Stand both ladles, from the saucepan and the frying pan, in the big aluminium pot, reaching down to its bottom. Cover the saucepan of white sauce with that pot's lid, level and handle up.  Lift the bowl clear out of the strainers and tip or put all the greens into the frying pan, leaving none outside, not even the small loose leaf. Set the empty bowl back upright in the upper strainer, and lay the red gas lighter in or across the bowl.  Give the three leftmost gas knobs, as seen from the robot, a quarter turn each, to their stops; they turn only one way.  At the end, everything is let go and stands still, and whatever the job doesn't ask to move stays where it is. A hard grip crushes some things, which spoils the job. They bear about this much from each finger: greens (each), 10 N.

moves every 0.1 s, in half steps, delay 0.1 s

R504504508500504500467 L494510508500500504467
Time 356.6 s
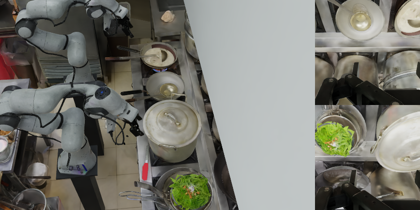C552 R472859495546589505490499599088e323812495 L457855670548588502493502600089e309812647

R507506516500506502467 L489522518500498506467
R518514539502516502467 L472550541497496514467
R532522561502524504483 L457576564497496522484
R545532588502534506500 L447598584499496528500
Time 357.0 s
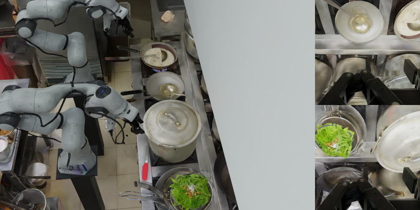C552 R473860498545589503495499600055e325810497 L455861673544590501491503600055e309812646

R552538602504538508500 L440608594499496532500
R558542608504542508500 L438612596499494534500
R562540609504542508500 L438612596499494536500
R566536605504544508500 L438612596498496538500
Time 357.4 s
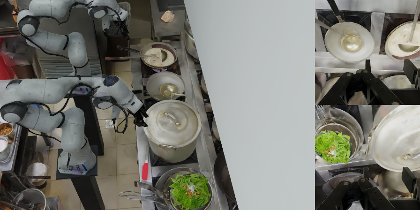C552 R479867513543590495515499599055e333803502 L446877687531595501486504599055e314807644

R568532603506544510500 L438612598498496538500
R570532601506546510500 L438612598498496538500
R572532603508546510500 L440612600499496536500
R572532607508544508500 L444610604499496536500
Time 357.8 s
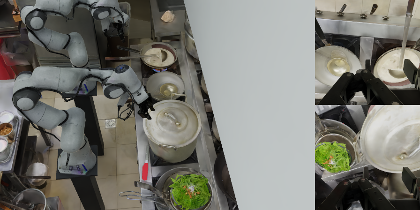C552 R486873528537592486536499593055e347794510 L436894699514599499482504598055e325799646

R570534609508544510500 L446610608499496536500
R568534607506544510500 L446612608499496536500
R566534605504544510500 L448616608501496536500
R566540593504542510500 L448624598501498534500
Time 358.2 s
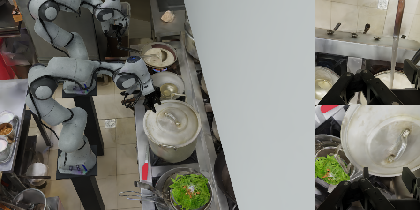C552 R494879544531593482555498583055e364789516 L427910711499600496478504597055e342790652

R565548585504540510500 L450630588501500530500
R560556558504532510500 L455630570501502524500
R553562538504524508500 L462628555501502520500
R543556518502514506500 L473610535501502514500
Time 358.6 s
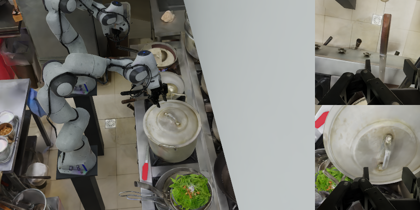C552 R501889554523595478569500572055e384787516 L419931722486599496476501597055e367786662

R534550507502510504500 L485592521500502508500
R524532503 L495566514
R520518505 L502544510
R516504505 L504522508
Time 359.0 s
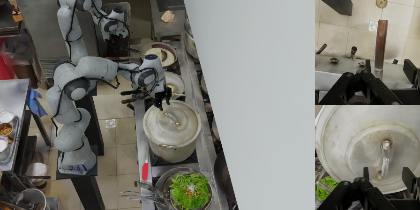C552 R503896554520596479571501570055e393787514 L416942723483598496476500597055e380787667

R514494505 L508508506
R512490506 L508500504
R512490504 L510498504
R512492504 L508500502
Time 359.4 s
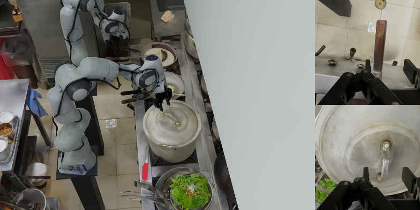C552 R503896554520596479571501570055e394787513 L416943723482598496476500597055e383788667

R512492502 L508500502
R510494502 L506500502
R508496502 L504500502
R504498500
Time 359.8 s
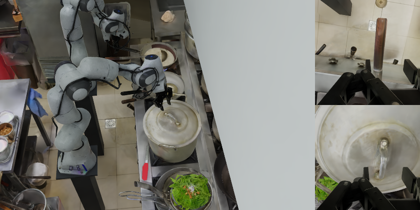C552 R505895555522595478571500570055e395787513 L417942724484599495477501597055e383788667

hold
hold
hold
hold
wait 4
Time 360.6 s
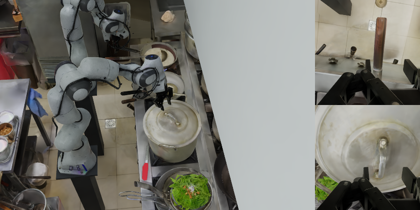C552 R505895555522595478572500570055e396787513 L417943724484599495477501597055e385789668

hold
R508524498 L508528496500504500500
R514546495 L516554495500506500500
R518562495 L518574493502508502500
R514558499 L512568492502508506500
R512554496 L504564496502506508500
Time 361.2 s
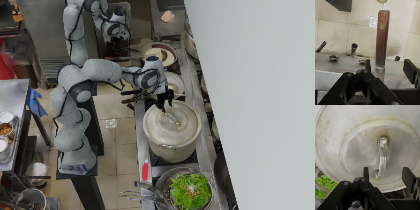C552 R507901554522595477571500570055e400788511 L420949723485599496479501598055e392791669

R510544496 L502554500500504506500
R510536494 L500544502
R508530494 L498538500
R506524494 L496530500
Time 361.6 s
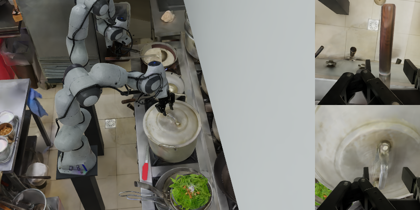C552 R509907553521595478571500570055e407789508 L420957723482598497481500598055e403795672

R504520496 L496524498
R504518496 L498522498
R504518496 L498520498
R504520498 L500520496
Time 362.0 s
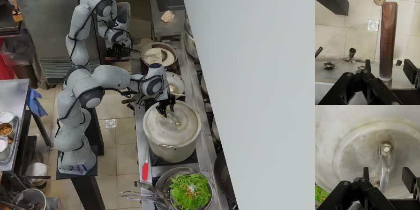C552 R509910552522595478571500570055e410790507 L419961723482598497481500598055e406798674

R502518498 L500518496
R500514500 L500512496
R500508502 L500508496
R500504502 L500504498
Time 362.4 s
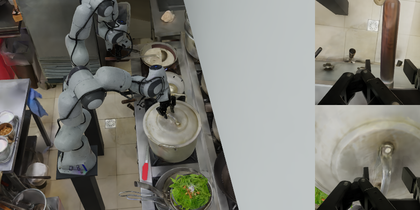C552 R510911552521595478571500570055e411790506 L419963723482598497481500598055e408799675

hold
L502500496
L502500496
L500500496
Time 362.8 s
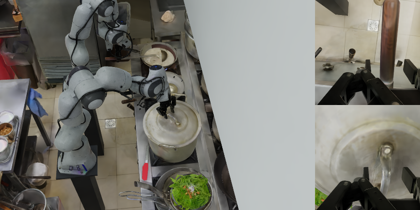C552 R510912552521595478572500570055e411790506 L419963723482598497481500598055e408799676

hold
hold
L500496498
L502496496
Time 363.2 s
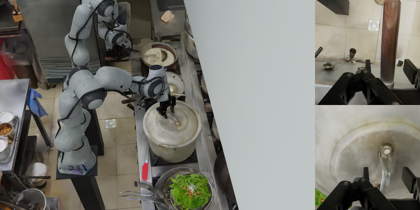C552 R510912552521595478572500570055e411790506 L419963723482598496481500598055e408799676

L502496496
L502496496
R498500500500500500460 L502496498500502498460
R498500500500500500460 L500496498500500498460
R498500500500500500460 L500496498500500498460
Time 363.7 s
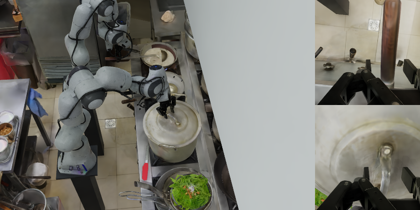C552 R510912552521595478572500570038e411790506 L419963723483598496481500598038e408799676

R498500500500500500461 L498496496500500500463
R498500500500500500477 L498496496500500500477
R498500500500500500486 L498496496500500500477
R498500500500500500489 L498496496500500500477
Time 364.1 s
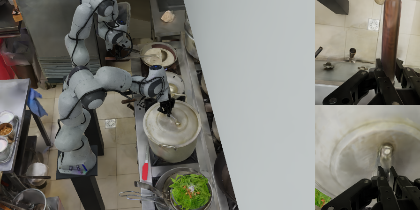C552 R510912552521595478572500570011e411790506 L419963723483598496481500598023e408799676

R498500500500500500489 L498496496
R498500500500500500489 L498496496
L500498498
L500498498
hold
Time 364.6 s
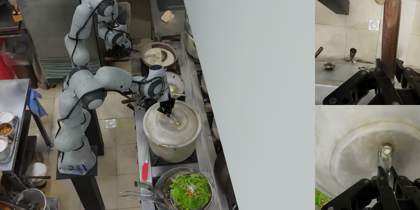C552 R510912552521595478572500570011e411790506 L419963722483598496481500598023e407799676

hold
R498490500 L506484502502500496490
R498478500 L508468502502500492490
R498444498 L520426505505500482490
R498410498 L528390507505500472490
R501368484498496500490 L540358508507502464490
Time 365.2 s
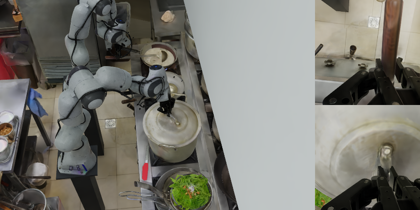C552 R509910553520596480572499569011e408790507 L421957724488599498481499598023e399795673

R505334464494494496490 L548338506506502458490
R507344418492484496490 L556332500504500456490
R507368380492476494490 L562332498504498456490
R506410348492472496490 L570340505506500458490
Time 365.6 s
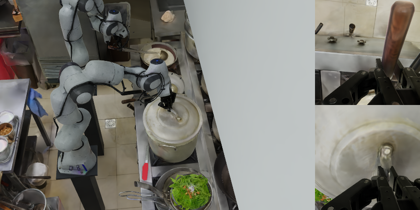C552 R511893547521596482567499574011e397787511 L430935725509600502482500598023e376787664

R503444330494470496490 L572346511508500460490
R503464332498468496490 L575352519507500464490
R505472338500466494490 L579354523507498466490
R504470344500464494490 L573350523503498476490
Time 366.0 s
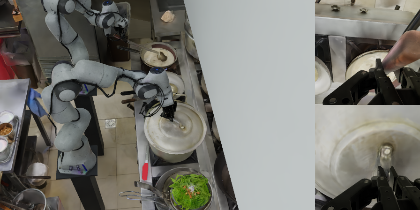C552 R512889518524596483553501585011e387786511 L442912726531595506483499599023e354787655

R506466350500464494490 L569342525501498486490
R506464354500464494490 L561332524498498496490
R508462356502464494490 L557324526500498504490
R510462358502464494490 L553322516502498508490
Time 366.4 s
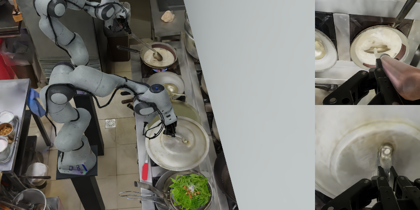C552 R513888493526596487538502593011e385785508 L451891725535594503485503599022e345789651

R510462360502462494490 L550324506504498510490
R513464364502464494490 L545340476506498512490
R519468371504464494490 L544352452506498510490
R526470389504468494490 L543374422506498510490
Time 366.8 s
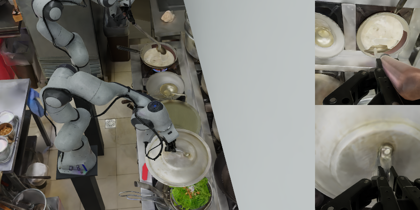C552 R512886473528596491523502597011e385785504 L457871721533595502486503599022e342790647

R534472405504472494490 L544390402506498508490
R535474435504478494490 L542402390506498506490
R534474459504484494490 L543406384506498506490
R531474483504488496490 L543408382506498506490
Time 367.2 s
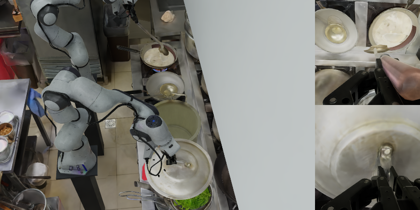C552 R512886459530595494513502599011e388785500 L463859702530595502488502599022e338791644

R528474497504492496490 L545406380504498504490
R524472505504494496490 L549406380
R522472505504494496490 L553406376502498504490
R520472505504496496490 L555408372
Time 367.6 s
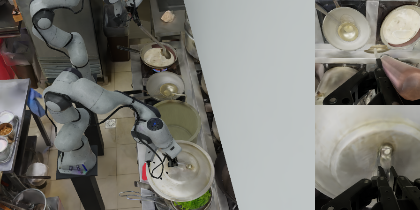C552 R513886458530595494512502599011e389785500 L468848683528596504489499599022e336793642

R520472505506496496490 L555408368498498504490
R516476503504496496490 L558412364498500504490
R510484500 L560416362
R506494498 L562422360498500506490
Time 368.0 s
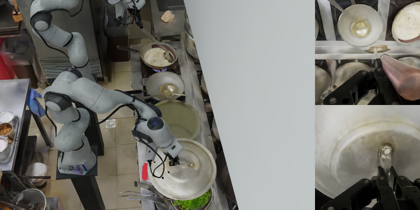C552 R516882459532595497510500600011e389785499 L471837663528596504491499600022e337792641

L564428356496500506490
R500506502 L562438352496502508490
R498504502 L560442348496502508490
R498502500 L554450344496504508490
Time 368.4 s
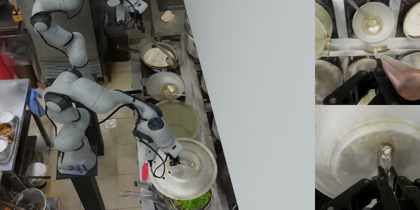C552 R516883459532595497509500600011e389785499 L475827638527596504493498600022e341791641

L548454340496504508490
L543460338494504506490
L537466335494504506490
L531472335494504508490
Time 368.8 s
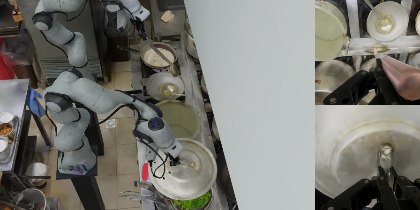C552 R516883459532595497509500600011e389785499 L476823618526596503496498600022e346789640

L525478333494506508490
L523482331494506508490
L521486331494506508490
L521488331494506508490
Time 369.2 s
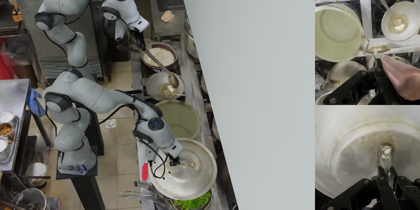C552 R516883459532595497509500600011e389785499 L474822591525597502501498600022e353788639

L521486333496506508490
L523486335496506508490
L524484339498506506490
L528484347498504506490
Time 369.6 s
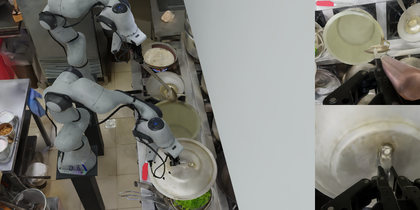C552 R516883459532595497509500600011e389785499 L471822570524597500505498600023e362787637

L530484355496504508490
L533484375494502508490
L536484393494502508490
L539486424494500508490
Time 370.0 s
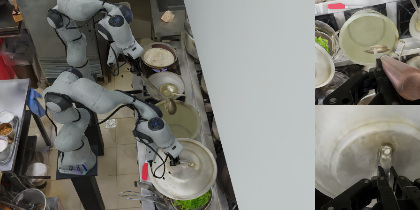C552 R516883459532595497509500600011e389785499 L469822550524597501509497600023e375787635

L540486446494498508490
L539486470494496506490
L539486486494496504490
L536486493494494502490
